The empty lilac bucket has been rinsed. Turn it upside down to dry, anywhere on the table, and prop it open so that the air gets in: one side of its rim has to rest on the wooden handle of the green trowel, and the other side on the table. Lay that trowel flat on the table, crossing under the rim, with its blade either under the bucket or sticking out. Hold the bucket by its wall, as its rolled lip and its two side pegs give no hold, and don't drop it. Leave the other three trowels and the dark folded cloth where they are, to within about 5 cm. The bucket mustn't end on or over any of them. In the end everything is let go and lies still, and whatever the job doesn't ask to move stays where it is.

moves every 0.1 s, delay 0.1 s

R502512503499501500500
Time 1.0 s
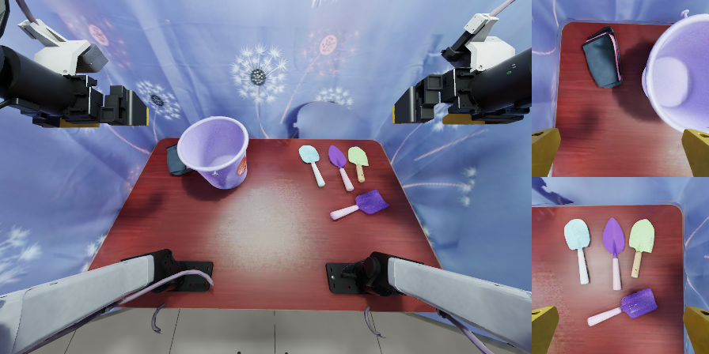C559 R580552313498588547600503498094 L425553312499589546600500502094

R504524507497501500500
R506533509495503501487
R508536509493504501487
R508540510492505501494
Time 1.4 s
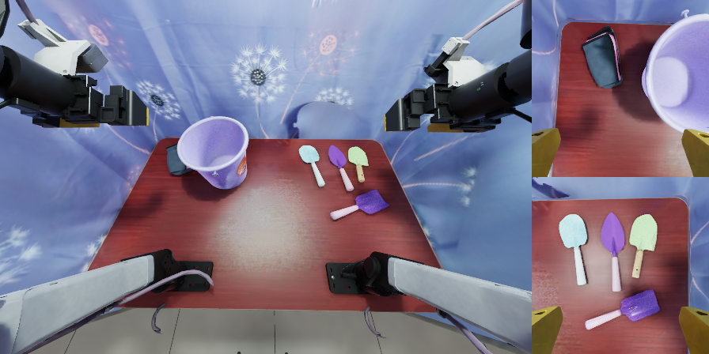C559 R580560315497590544600504498085 L425553312499589546600500502094

R507528507494505500500
R507527507495505500483
R508529509496506500483
R509539509493507501492
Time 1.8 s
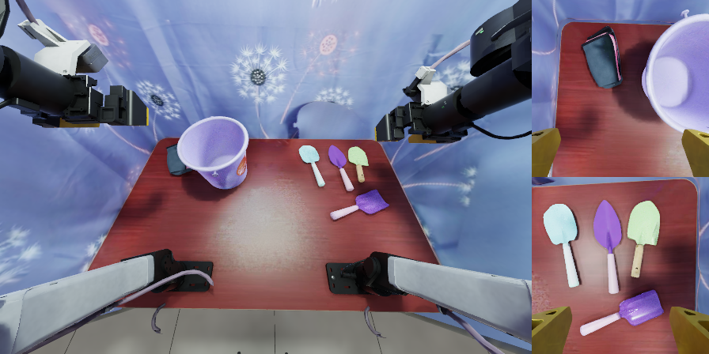C559 R582571318498593537600504495069 L425553312499589546600500502094

R507529505494506501500
R508528505495506500485
R509529508497506499485
R510539509495507500493
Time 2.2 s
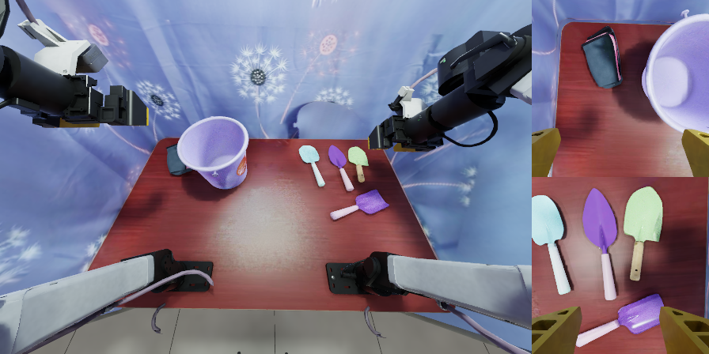C559 R583582320499595531600504491055 L425553312499589546600500502094

R508530504495506500500
R508529504496506500500
R510530507497507499500
R511537507496507499500
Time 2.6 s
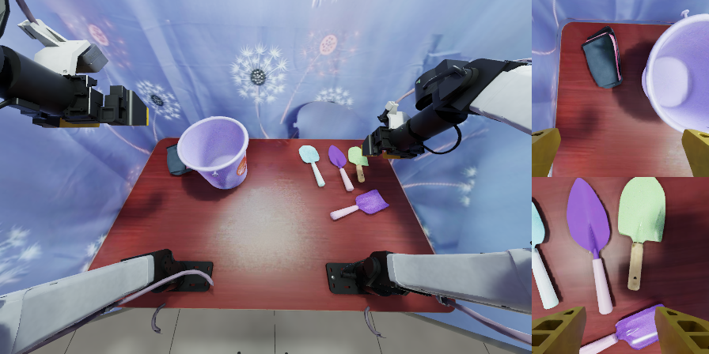C559 R585593323500596527599504487051 L425553312499589546600500502094

R509530503496506500500
R508524502498505499500
R508519504499505499500
R507520503499504499500
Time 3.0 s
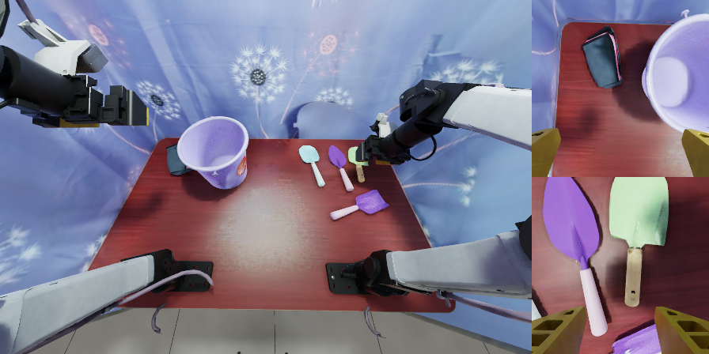C559 R586603324501597524599503484051 L425553312499589546600500502094

R507519502498504500500
R506515501499504500500
R506512502499504499500
R505510501499503499500
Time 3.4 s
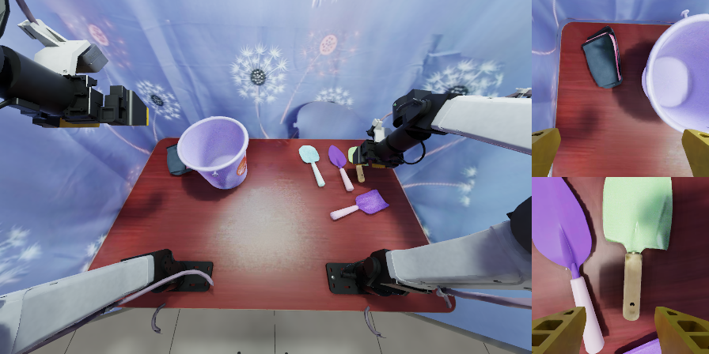C559 R587608325501597523598503482051 L425553312499589546600500502094

R505510502500503499500
R505510502
R505511501499503500500
R505508501499503500500
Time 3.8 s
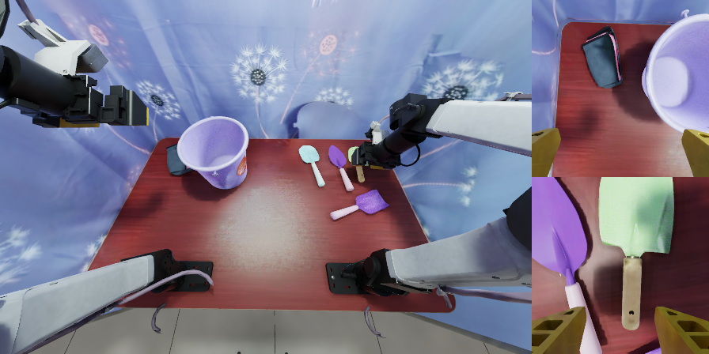C559 R587611326502597523598502482051 L425553312499589546600500502094

R505505500
R504502501
R504502500
R504501501
R504501500
R504501501
R504501501
R504501501
R504501501
R504501501
R504501500
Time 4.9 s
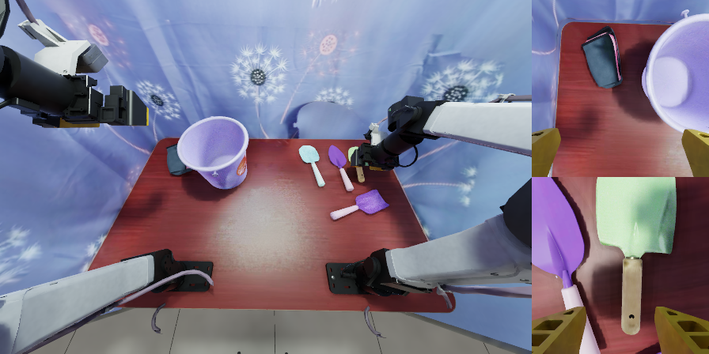C559 R588612326502597522598502481051 L425553312499589546600500502094

R503501500
hold
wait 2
R503508501
R505516502
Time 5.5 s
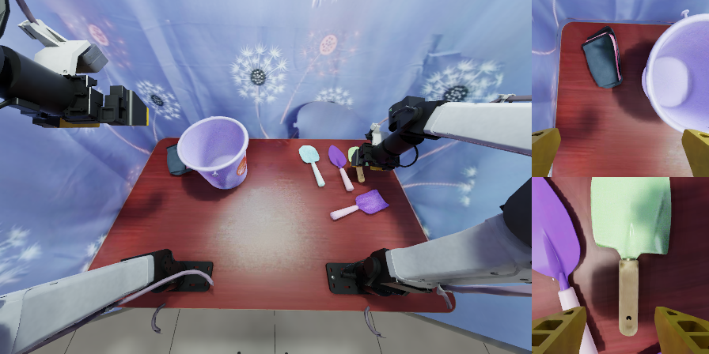C559 R589612326503597523598502479051 L425553312499589546600500502094

R505521501
R503519500
R502515500
R501508500
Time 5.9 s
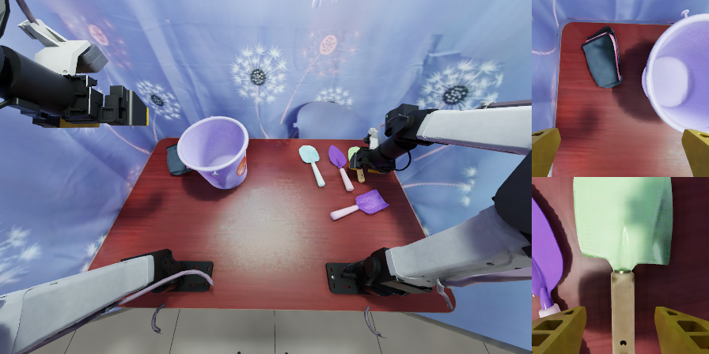C559 R590619327503597523597502478051 L425553312499589546600500502094

R501507500
R501507501
R501509501
R500510500
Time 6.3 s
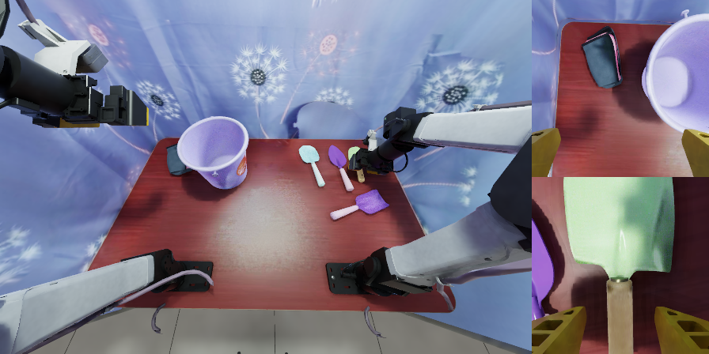C559 R591621328503597523597502477051 L425553312499589546600500502094

R500509501
R500507500
R499504500499498500494
R499502499500498500494
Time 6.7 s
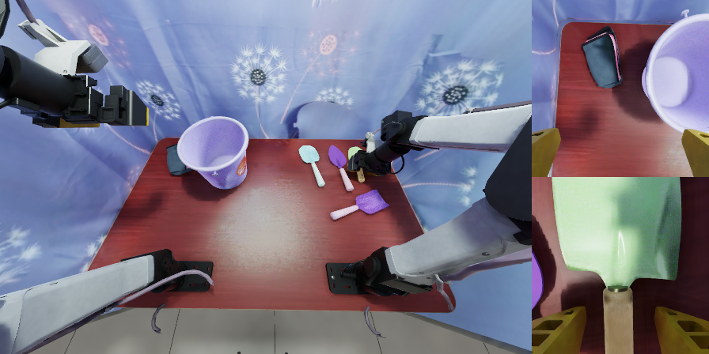C559 R591624328503597522597502477050 L425553312499589546600500502094

R499501500500498500488
R499500500500498500488
R498500499500498500488
R498500499500498500488
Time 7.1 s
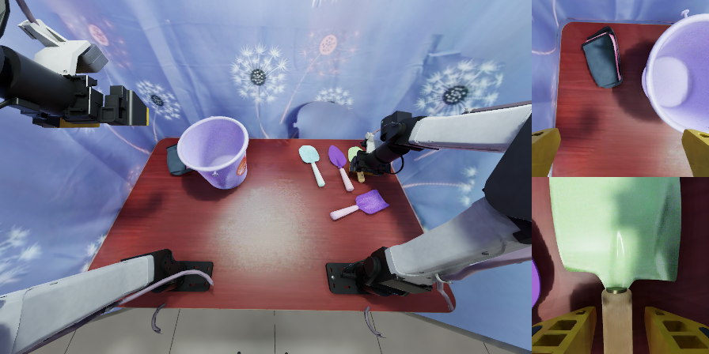C559 R591624328504597523597502477034 L425553312499589546600500502094

R498500499500498500488
R498500499500498500488
R498500500500498501488
R497500499499498501490
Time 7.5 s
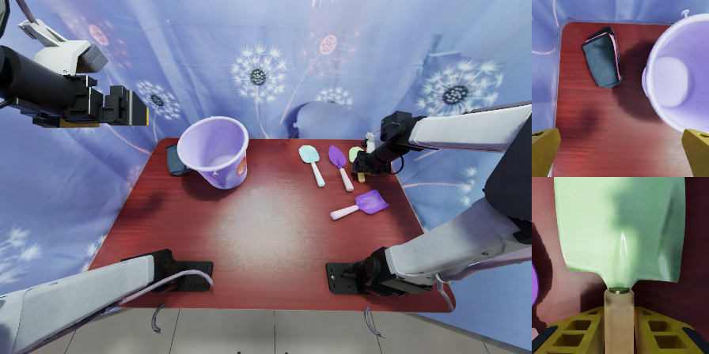C559 R592624328504597523597501477019 L425553312499589546600500502094

R497500499499498501494
R498500500500498501494
R498500500500498501494
R497500499500498501504
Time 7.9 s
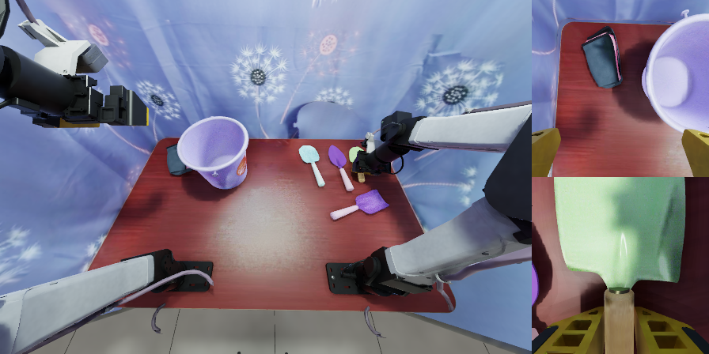C559 R592624328504597523597501477019 L425553312499589546600500502094

R498500499
R498500499
R498500499
R498500499
R498500499
R498500499
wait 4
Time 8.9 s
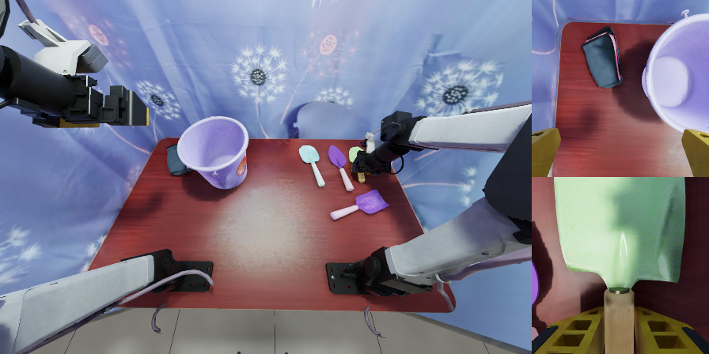C559 R592624328504597523597501478019 L425553312499589546600500502094

hold
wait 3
R498489499
R497478500
R488460502
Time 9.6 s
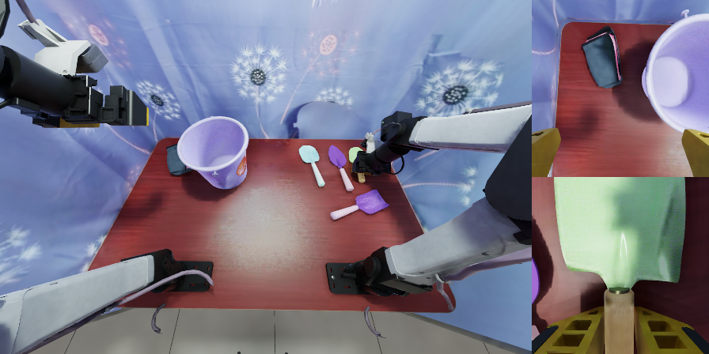C559 R591624327503598521598502478019 L425553312499589546600500502094

R481445509504499498500
R473445518508498497500
R468451523511497496500
R469463518509498497500
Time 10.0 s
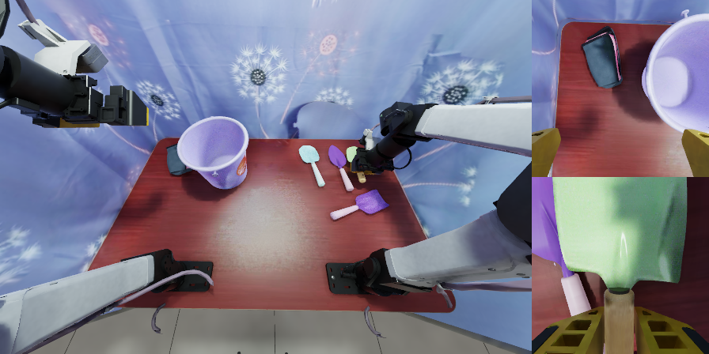C559 R583614323500599516598503482019 L425553312499589546600500502094

R466471513507498497500
R464474513507498497500
R465475514507499497500
R465477513507499497500
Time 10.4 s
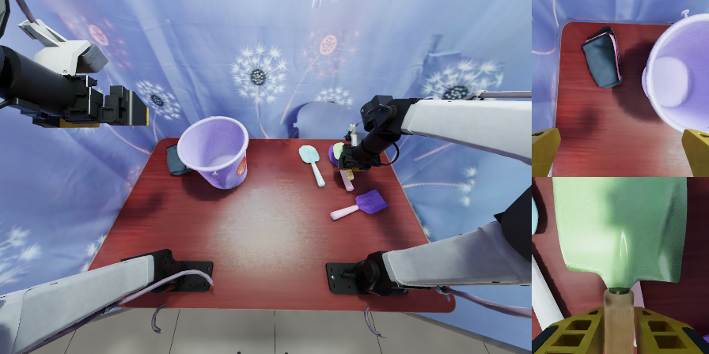C559 R570611323499599516599503490019 L425553312499589546600500502094

R464478513508499497500
R464478514508499498500
R463480513508499498500
R462481514508498498500
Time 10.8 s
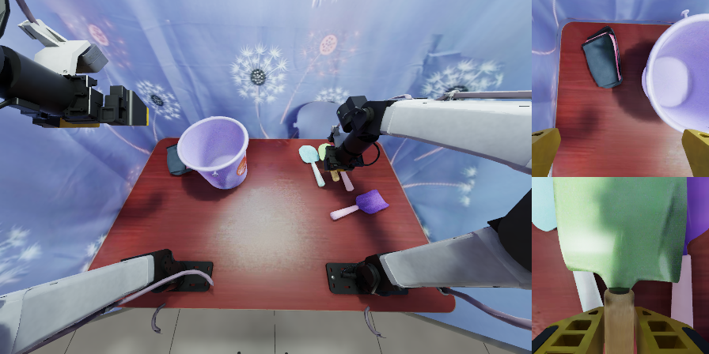C559 R557611322498599515600503496019 L425553312499589546600500502094

R463483514508498498500
R461486514508498499500
R460490514507499499500
R460492514507499499500
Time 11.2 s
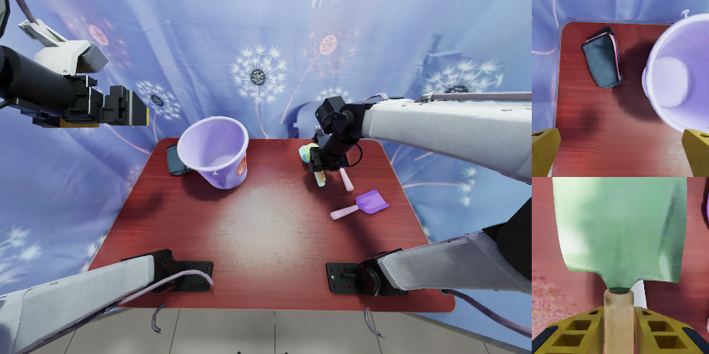C559 R545610320497599517600502503019 L425553312499589546600500502094

R459494516507499499500
R457495516507498499500
R459496516507498499500
R458499515507499499500
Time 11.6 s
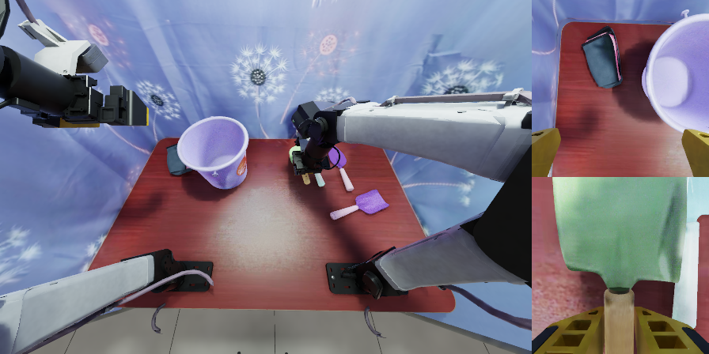C559 R532612320497599516600502510019 L425553312499589546600500502094

R457501515507499500500
R458501515507500500500
R466504514506501500500
R473505515507502500500
